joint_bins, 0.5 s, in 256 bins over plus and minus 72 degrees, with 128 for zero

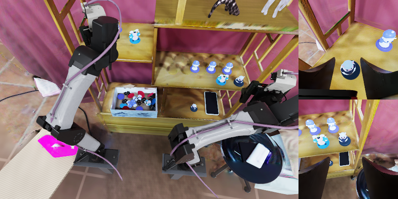R joints -73 66 83 -46 -63 -25, 212 -433 385, 97 -12 -21, -13 -99 -1, 71. L joints -30 84 117 -52 -60 -15, 341 199 483, 84 52 -15, 52 -85 -2, 58. Camera -196 -47 900, 54 3 -84, 8 -100 1

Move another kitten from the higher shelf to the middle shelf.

128 128 128 128 128 128 210 128 128 128 128 128 128 171
